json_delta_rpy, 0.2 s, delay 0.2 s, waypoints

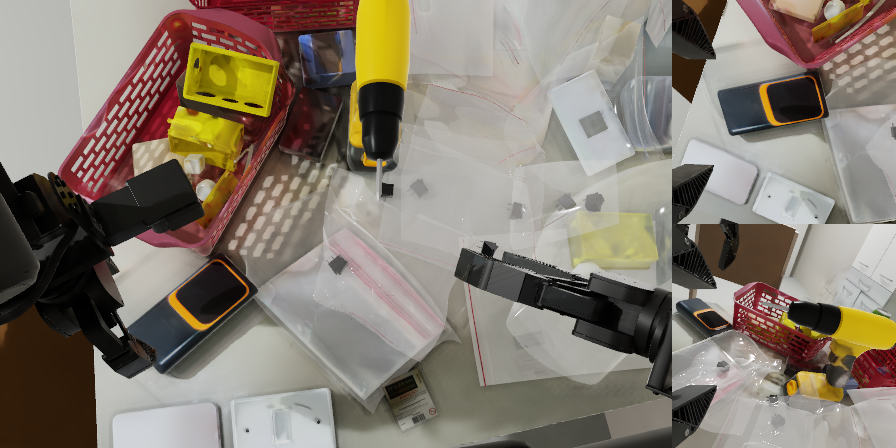R 302 -82 176, 53 70 -48, 10 -61 -79, 86. L 300 260 124, -8 -9 -99, -92 -38 11, 92. Camera 147 73 846, 30 -4 -95, -12 -99 0

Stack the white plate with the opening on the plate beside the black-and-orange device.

{"right": {"position": {"x": 0.0, "y": 0.2, "z": -0.9}, "rotation": {"roll": 0.3, "pitch": -0.4, "yaw": 0.3}}, "left": {"position": {"x": -88.3, "y": -76.9, "z": -35.5}, "rotation": {"roll": -7.0, "pitch": -7.7, "yaw": -17.5}, "grip": 0.86}}
